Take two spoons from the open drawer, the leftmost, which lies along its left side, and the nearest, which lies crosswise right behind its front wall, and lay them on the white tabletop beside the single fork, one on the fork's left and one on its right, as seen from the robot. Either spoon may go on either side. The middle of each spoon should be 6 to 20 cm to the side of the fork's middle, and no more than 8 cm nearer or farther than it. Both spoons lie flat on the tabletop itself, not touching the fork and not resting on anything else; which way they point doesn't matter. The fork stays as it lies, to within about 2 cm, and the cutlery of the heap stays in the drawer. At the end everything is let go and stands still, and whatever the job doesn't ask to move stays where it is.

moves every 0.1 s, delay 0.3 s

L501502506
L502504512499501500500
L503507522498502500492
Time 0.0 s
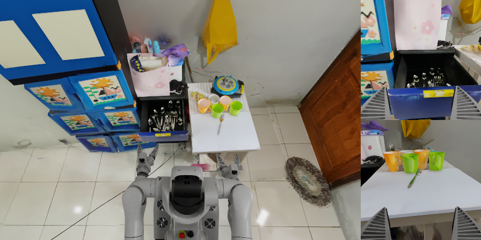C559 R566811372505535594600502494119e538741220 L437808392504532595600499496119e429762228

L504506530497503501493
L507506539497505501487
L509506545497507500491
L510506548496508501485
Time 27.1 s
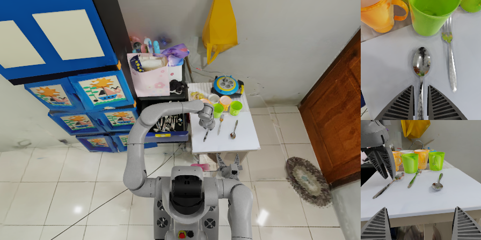C559 R566811372505535594600502494119e538741220 L538809420517596521592492461028e452696375

L493483502502501497500e486482490
L495489503
L499494501
L500497499
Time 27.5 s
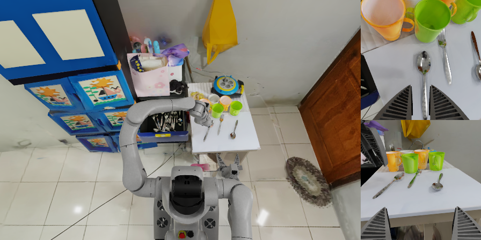C559 R566811372505535594600502494119e538741220 L533800421523594524590488458033e441689373

L500498499
L500498499
L500498500
L500498500
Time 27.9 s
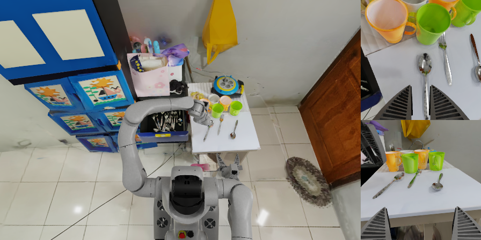C559 R566811372505535594600502494119e538741220 L533799421524594525590488459033e440687372

L499498500
L499498500
L500498500
L500498499
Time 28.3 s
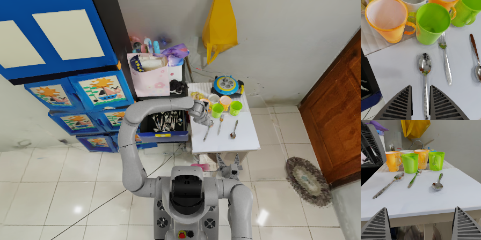C559 R566811372505535594600502494119e538741220 L533799421524594525590488459033e440687372

L500498499
L500498499
L500498499
L500498499
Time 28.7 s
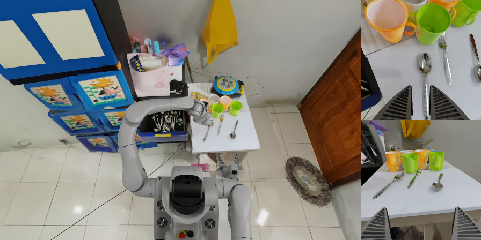C559 R566811372505535594600502494119e538741220 L533799421524594525590488459033e440687372

hold
hold
hold
hold
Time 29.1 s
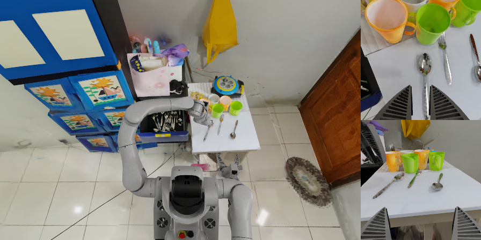C559 R566811372505535594600502494119e538741220 L533799421524594525590488459033e440687372

done
